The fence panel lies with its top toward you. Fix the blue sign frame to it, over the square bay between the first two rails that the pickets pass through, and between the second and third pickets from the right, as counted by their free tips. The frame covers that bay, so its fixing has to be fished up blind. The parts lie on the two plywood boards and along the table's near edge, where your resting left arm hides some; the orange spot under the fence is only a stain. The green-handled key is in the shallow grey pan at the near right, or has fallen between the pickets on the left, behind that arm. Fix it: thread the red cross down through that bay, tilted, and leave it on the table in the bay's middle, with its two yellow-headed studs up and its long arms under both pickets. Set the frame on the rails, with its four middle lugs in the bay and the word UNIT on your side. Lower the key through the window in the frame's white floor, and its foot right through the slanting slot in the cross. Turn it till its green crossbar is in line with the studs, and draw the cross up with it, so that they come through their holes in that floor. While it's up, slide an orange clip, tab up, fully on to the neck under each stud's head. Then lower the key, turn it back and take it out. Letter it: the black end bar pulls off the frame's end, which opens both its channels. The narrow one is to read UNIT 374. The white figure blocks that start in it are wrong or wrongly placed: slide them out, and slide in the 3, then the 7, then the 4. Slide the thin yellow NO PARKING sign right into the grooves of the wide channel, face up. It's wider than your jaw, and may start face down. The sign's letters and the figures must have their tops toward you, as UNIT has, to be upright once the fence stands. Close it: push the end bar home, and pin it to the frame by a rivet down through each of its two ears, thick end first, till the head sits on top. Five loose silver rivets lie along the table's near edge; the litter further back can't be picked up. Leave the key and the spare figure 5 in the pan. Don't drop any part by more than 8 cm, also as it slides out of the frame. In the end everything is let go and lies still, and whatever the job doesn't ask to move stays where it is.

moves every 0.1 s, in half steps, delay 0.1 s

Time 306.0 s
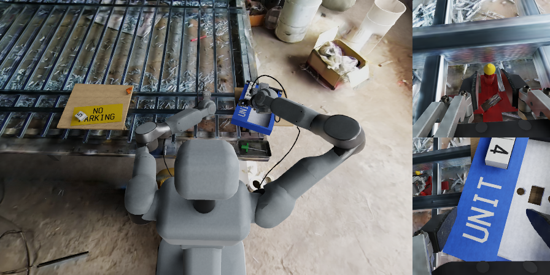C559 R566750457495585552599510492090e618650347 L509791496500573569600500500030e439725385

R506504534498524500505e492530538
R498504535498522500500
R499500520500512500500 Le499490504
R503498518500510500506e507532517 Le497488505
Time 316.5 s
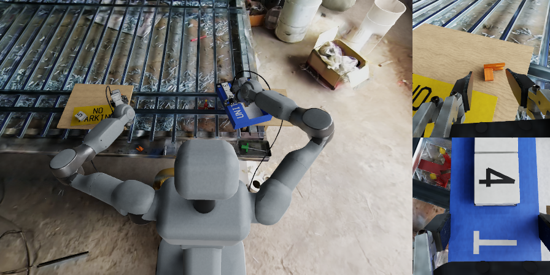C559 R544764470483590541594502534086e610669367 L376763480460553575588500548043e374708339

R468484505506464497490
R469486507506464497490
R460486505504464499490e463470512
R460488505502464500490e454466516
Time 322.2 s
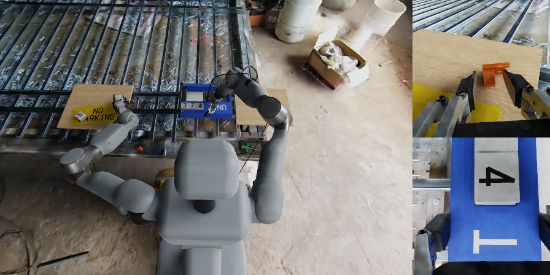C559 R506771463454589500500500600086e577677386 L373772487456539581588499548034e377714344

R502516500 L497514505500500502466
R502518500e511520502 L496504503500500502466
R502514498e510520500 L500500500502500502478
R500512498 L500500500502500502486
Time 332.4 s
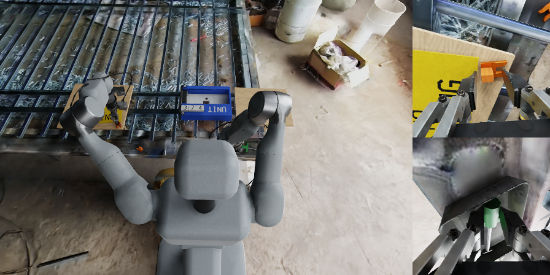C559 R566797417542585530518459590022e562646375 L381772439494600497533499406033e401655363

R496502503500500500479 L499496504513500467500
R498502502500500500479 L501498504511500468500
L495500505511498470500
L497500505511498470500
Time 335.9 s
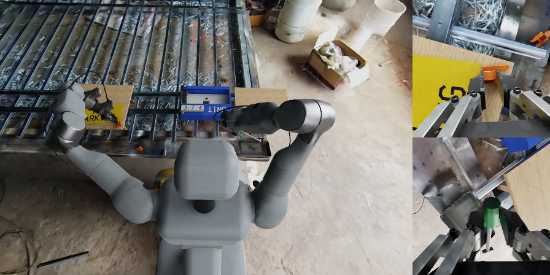C559 R553757423520588542544453577022e576620344 L382769440534593512533500406016e386666354

R463448547519514527490 L498460498
R457440558521516531490 L513442508504494499490
R455440556521514531490 L529432514506488499490
R462450551518512525490 L545440517507484495490
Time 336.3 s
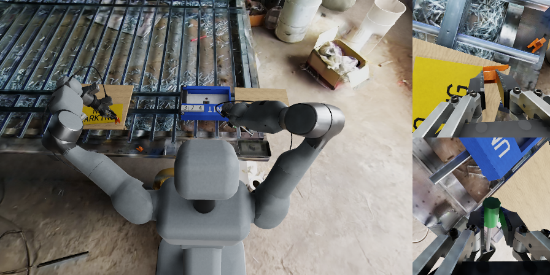C559 R543746434506584554563455564022e581620340 L385758442534593515538501407016e386661350

R468460542516510522490 L552454520509482492490
R470462539513510520490 L556462519509482492490
R470464539513510520490 L562468520509480492490
R467464544516510522490e533520513 L566474521509478492490
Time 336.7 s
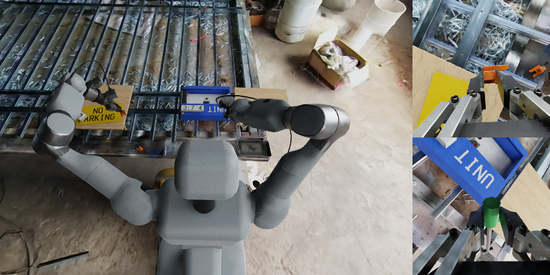C559 R537738442498578562573459554022e585621340 L395750448535590527552505415016e385655343

R470468539513510520490e533522517 L566480519509480490490
R468470540512510522490 L568486521509482490490e481506473
R467466544514510522490 L571494523509478492490e480514475
R470468541513510520490 L572496520509480490490
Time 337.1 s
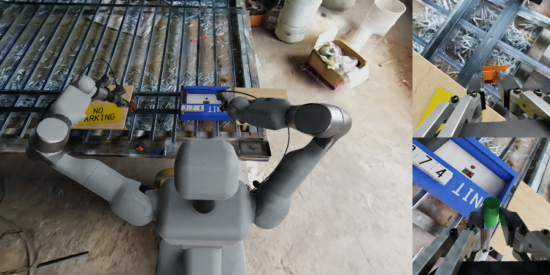C559 R530732451491571570583466544022e589625344 L407747454534585539566508426016e382655338

R470470541513510520490 L574496518509482490490
R469470544514510522490 L569498523509480492490
R470472541513510520490e515524528 L570498519509482492490
R471474545513510520490e511528533 L570500519507484493490
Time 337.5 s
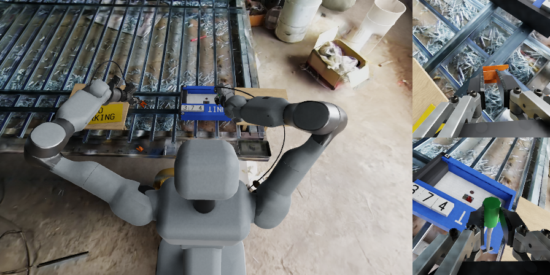C559 R525727459487563577589474536022e589627348 L419746459532581549576509436016e381656337

R467478548512510522490 L570504519505486493490
R471480547511510520490 L570504521505488495490e521488527
R468488554513508518490 L570506521503490495490e528484536
R467498560513508518490 L570510521500494498490
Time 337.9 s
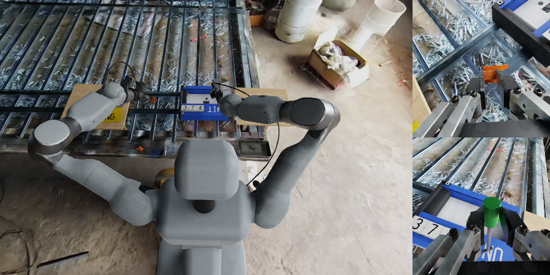C559 R518722468484553583595484528022e589633355 L433745465530576557584507446016e383656340

R470504564511510518490e491552556 L569510523500494498490
R484500537506506511490e504538536 L543504515
R485506533506504511490 L543508513
R482508548510506513490 L554508521500500498490
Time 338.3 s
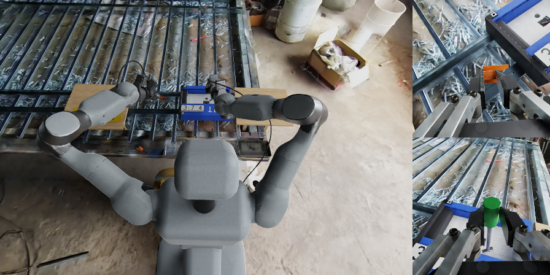C559 R513723478483546587597493523022e587641364 L444746469529576558586506449015e388654348

R476520553508508513490 L569506527
R485510535506506509490e495540531 L542506519
R495516517e508536521 L542506519498502498490
R500530510 L551508526496502499490
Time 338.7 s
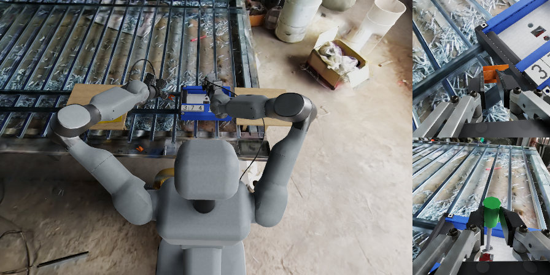C559 R509726486483540590598498519022e584648371 L455748473530576558586505448015e394653355

R499540508501502504490 L566508530496504499490
R499524506 L542508519
R502524502 L537514518498502500490
R503524504e510528513 L551518524496502501490e545504539
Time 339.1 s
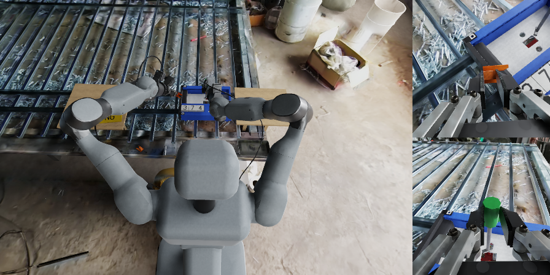C559 R508732487483539590598501518022e584653375 L466749478533577555585503447015e402654363

R502532502e512534514 L561520526
R504526501 L555526525498502500490
R502514502 L547532525498502498490
R504506501 L542530521498502498490
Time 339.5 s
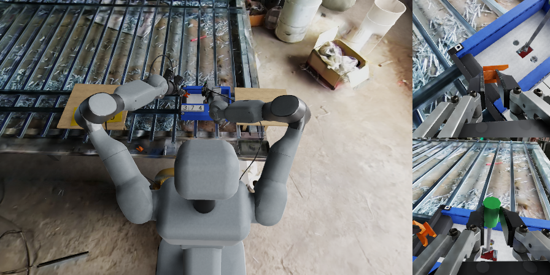C559 R508738487483540590598500518022e585658377 L478754483534578553584501445015e410656370

R504504501 L522518513
L518514509
Re510510500 L518516511498502500490
R502496502e512510500 L522518511
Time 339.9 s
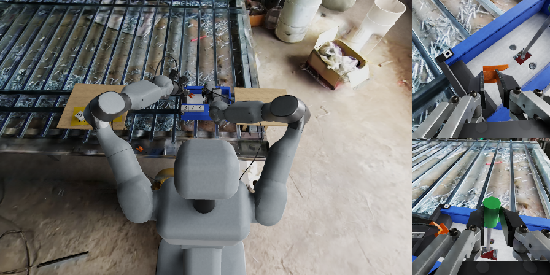C559 R508739487483539590598500518022e585659377 L484758485535578552583500444015e415659375

R502496502 L514514510
R502496502 L511512506
R504496501 L509510507e519498507
R504496501 L509508507e519496507
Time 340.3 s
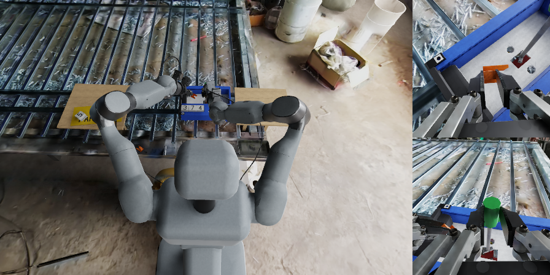C559 R508739487483539590598500518022e586660378 L488761487536578551583499444015e419661378

R504496501 L505508505
R502496502 L505508505500500500490
R502496502 L503508504
R502496502e510508500
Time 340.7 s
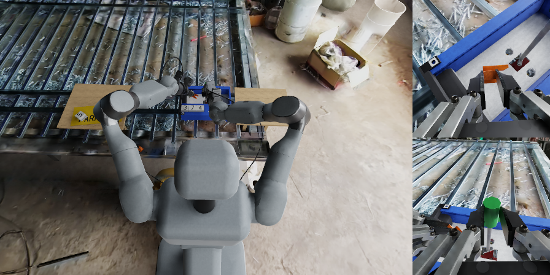C559 R509739487483539590598500518022e586661378 L489762488536578551582499443015e421661379

R502496502e510508500
hold
hold
hold
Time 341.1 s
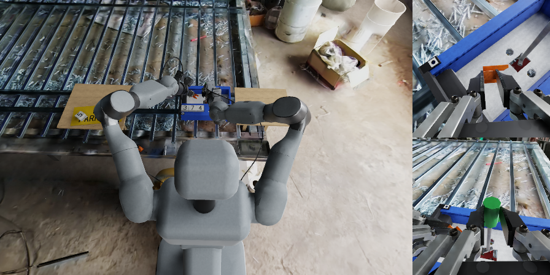C559 R509739488484539590598500518022e587662378 L489762488535578551582499443015e421661379

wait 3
R500502502
R500506502500498498490
R498512502
R498514502498498498490
R498524500
R498530498
